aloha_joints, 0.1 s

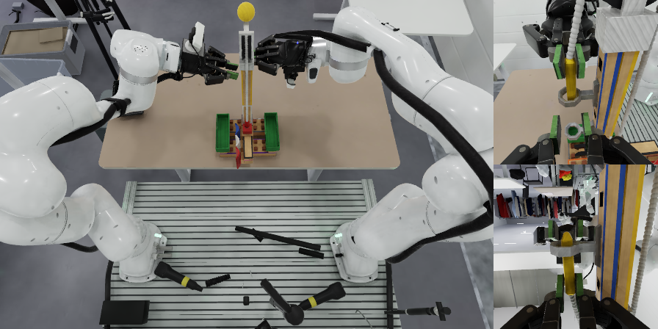R joints 44 -15 -19 -128 90 117 66, 439 2 401, -1 99 -11, -100 -1 -2, 12. L joints -47 -17 23 -131 -73 124 107, 443 43 340, 1 -94 -34, -100 -1 0, 26. Camera -192 -1 1043, 41 1 -91, 0 -100 -1
[-0.820, -0.302, 0.406, -2.285, -1.276, 2.165, 1.870, 0.32, 0.764, -0.262, -0.325, -2.237, 1.579, 2.046, 1.155, 0.15]

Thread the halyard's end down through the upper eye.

[-0.820, -0.302, 0.406, -2.285, -1.275, 2.165, 1.869, 0.32, 0.764, -0.242, -0.331, -2.243, 1.592, 2.036, 1.131, 0.00]
